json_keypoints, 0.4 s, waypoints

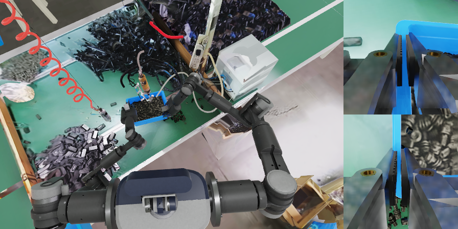R 470 -13 98, 1 35 -94, 97 21 9, 4. L 560 207 96, 77 16 -61, 23 -97 3, 4. Camera 13 -36 1282, 36 -1 -93, -6 -100 -1
{"right": {"points": [468.7, -54.8, 210.1, 458.2, -15.5, 96.6, 481.3, -10.5, 98.7]}, "left": {"points": [467.5, 187.7, 169.4, 563.2, 195.8, 96.5, 557.6, 219.2, 95.7]}}

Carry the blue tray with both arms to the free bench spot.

{"right": {"points": [452.9, -54.1, 210.7, 442.7, -14.8, 97.4, 461.9, -9.7, 99.2]}, "left": {"points": [443.5, 188.4, 170.1, 538.9, 201.4, 97.7, 533.7, 220.7, 97.1]}}
